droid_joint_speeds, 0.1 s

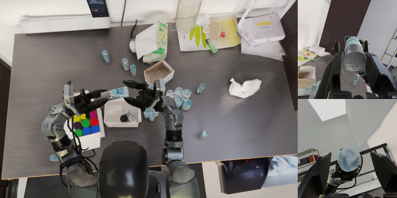R joints -46 4 -14 0 43 36 65, 301 19 302, 14 77 62, 94 10 -33, 60. L joints -45 31 27 -9 -53 65 -65, 287 88 294, 21 -93 30, -94 -11 32, 30. Camera 39 -44 1050, 30 -1 -96, -4 -100 0

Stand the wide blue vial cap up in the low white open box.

[-0.02, -0.53, -0.35, 0.23, 0.26, 0.22, 0.35, 0.27, -0.32, 0.87, -0.58, 0.26, 0.40, -0.06, -0.60, 0.78]
